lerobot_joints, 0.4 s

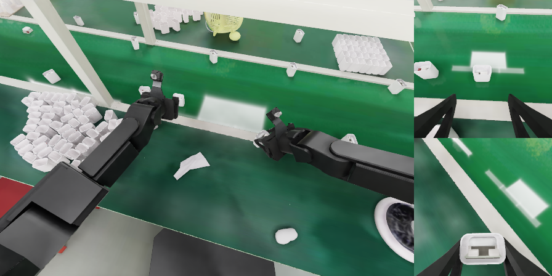R joints -32 47 75 -100 -51 -15 24, 514 -150 79, 55 45 -71, 65 -76 2, 44. L joints 19 -22 -35 86 29 18 -35, 641 164 110, 80 -17 -57, -21 -98 0, 66. Torso joints 40. Base. Camera 218 24 593, 50 1 -87, 1 -100 0
{"right_j1.pos": -32.3, "right_j2.pos": 46.6, "right_j3.pos": 75.1, "right_j4.pos": -100.1, "right_j5.pos": -50.8, "right_j6.pos": -15.5, "right_j7.pos": 24.3, "right_grip.pos": 44, "left_j1.pos": 19.5, "left_j2.pos": -22.2, "left_j3.pos": -35.1, "left_j4.pos": 86.1, "left_j5.pos": 28.7, "left_j6.pos": 18.2, "left_j7.pos": -35.5, "left_grip.pos": 66, "t1.pos": 40.0, "forward.pos": 0.0, "left.pos": 0.0, "turn_left.pos": 0.0}

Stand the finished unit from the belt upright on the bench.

{"right_j1.pos": -19.9, "right_j2.pos": 58.0, "right_j3.pos": 72.5, "right_j4.pos": -110.9, "right_j5.pos": -48.4, "right_j6.pos": -19.7, "right_j7.pos": 17.6, "right_grip.pos": 30, "left_j1.pos": 19.5, "left_j2.pos": -22.2, "left_j3.pos": -35.1, "left_j4.pos": 86.1, "left_j5.pos": 28.7, "left_j6.pos": 18.2, "left_j7.pos": -35.5, "left_grip.pos": 67, "t1.pos": 40.0, "forward.pos": 0.0, "left.pos": 0.0, "turn_left.pos": 0.0}
